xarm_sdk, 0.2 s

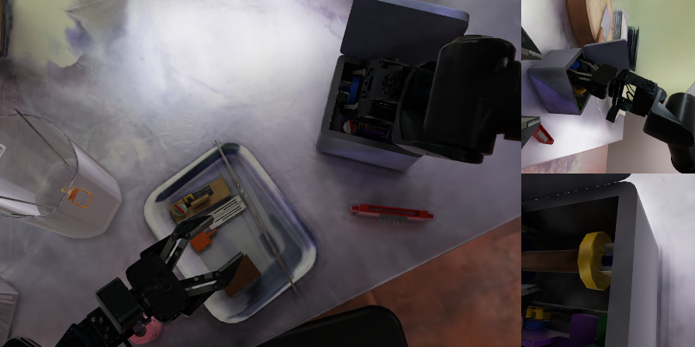R 465 -199 85, 36 15 -92, -84 48 -25, 47. L 290 55 193, 40 -90 -18, -91 -41 0, 53. Camera 206 25 1006, 19 -5 -98, -26 -97 0
right.set_servo_cartesian([465.4, -198.6, 85.5, -164.6, 17.1, -114.8])
right.set_gripper_position(372)
left.set_servo_cartesian([289.6, 55.4, 192.5, 178.5, -79.9, -64.5])
left.set_gripper_position(425)

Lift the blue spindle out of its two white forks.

right.set_servo_cartesian([465.4, -197.5, 81.6, -164.8, 16.5, -114.9])
right.set_gripper_position(35)
left.set_servo_cartesian([289.6, 55.4, 192.5, 178.4, -79.9, -64.4])
left.set_gripper_position(431)
